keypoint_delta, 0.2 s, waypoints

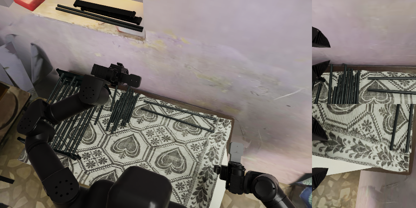R 298 1116 223, 5 94 33, 99 0 -16, 48. L -149 1003 633, 18 86 48, -29 52 -81, 23. Camera 1303, 0 90 44, 100 0 0

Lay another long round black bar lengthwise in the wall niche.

R500500500496500501504500499 L549546491490511474494515485
